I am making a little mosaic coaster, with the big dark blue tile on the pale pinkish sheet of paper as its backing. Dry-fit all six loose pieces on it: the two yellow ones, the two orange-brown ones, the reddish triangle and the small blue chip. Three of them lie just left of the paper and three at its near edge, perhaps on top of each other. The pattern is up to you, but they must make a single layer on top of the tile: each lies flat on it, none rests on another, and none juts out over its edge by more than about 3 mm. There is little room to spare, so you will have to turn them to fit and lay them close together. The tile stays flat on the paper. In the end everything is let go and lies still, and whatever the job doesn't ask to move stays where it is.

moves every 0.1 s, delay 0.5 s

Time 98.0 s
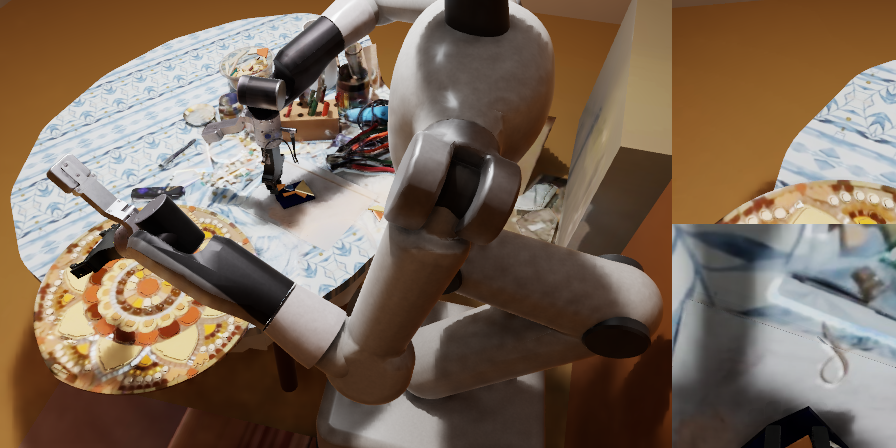C550 R467724465500600499525501597017e524637516 L392686392427560532540501592069e505673337

R501504501
R501502501
hold
hold
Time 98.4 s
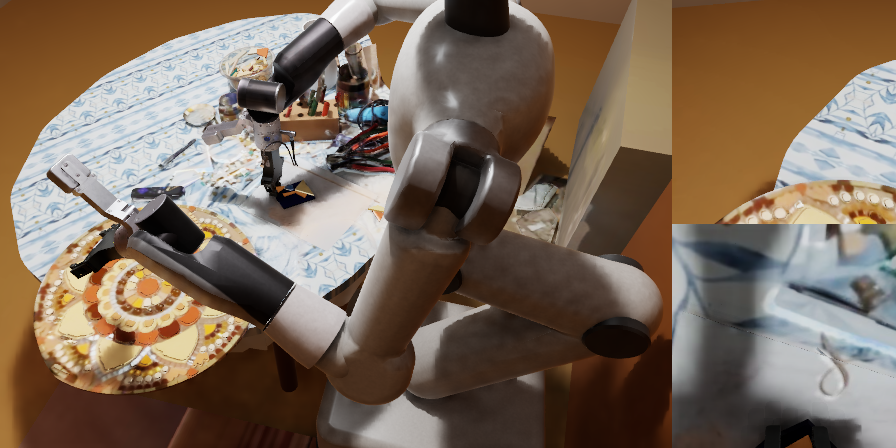C550 R466727465500600499526501597017e524637516 L392686392427560532540501592069e505673337

hold
hold
hold
R500500500500500500514
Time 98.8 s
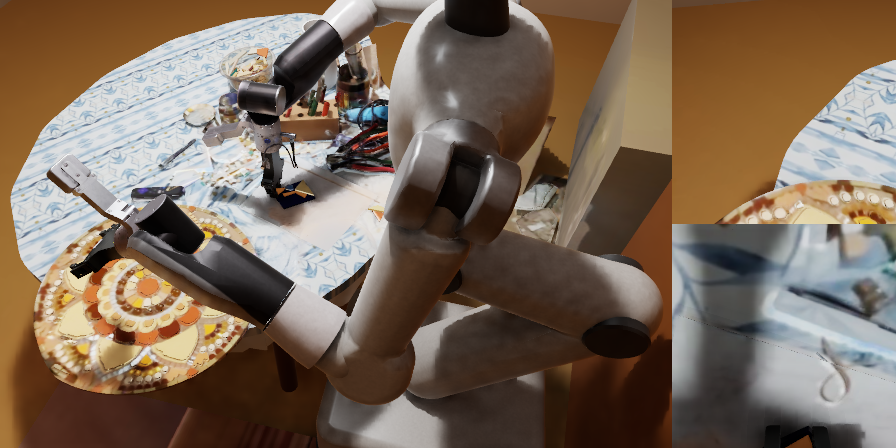C550 R466727465500600499526501597017e524638515 L392686392427560532540501592069e505673337

R500500500500500500507
hold
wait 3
R500497500
R500493500
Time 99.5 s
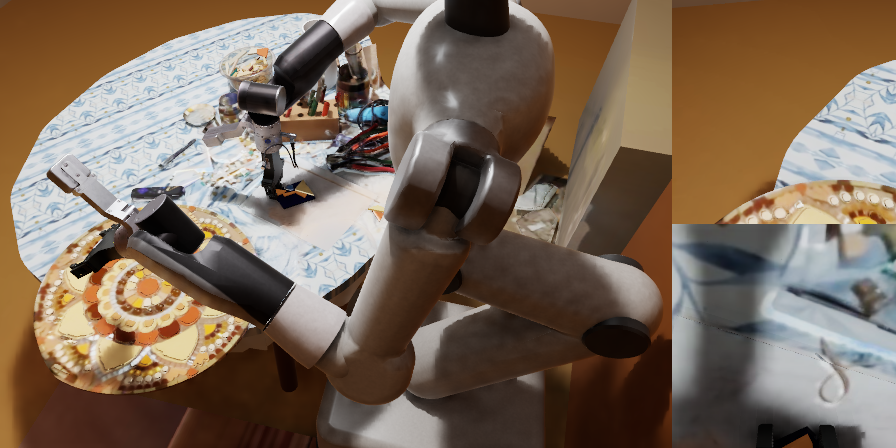C550 R466727465500600499526501597024e524638515 L392686392427560532540501592069e505673337

R503490499500494501500
R505489499500488503500
R514490498499484503531
R523491497499482503531
R527493496499481503522
R528495495499481503505e515489513
